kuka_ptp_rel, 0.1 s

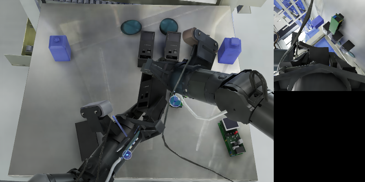R joints 42 78 -54 9 25 48, 285 -32 162, 51 52 -69, 6 77 63, 44. L joints -78 86 -31 -61 -52 -16, 219 -18 148, 81 -54 -22, 20 61 -77, 40. Camera -4 20 712, 41 -1 -91, 1 -100 2

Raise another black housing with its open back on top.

R: PTP_REL {A1 -0.23, A2 -0.05, A3 0.04, A4 0.73, A5 0.44, A6 -0.54}
R: GRIP(58.3)
L: PTP_REL {A1 0.10, A2 0.00, A3 0.05, A4 0.12, A5 0.03, A6 -0.02}
L: GRIP(0.0)
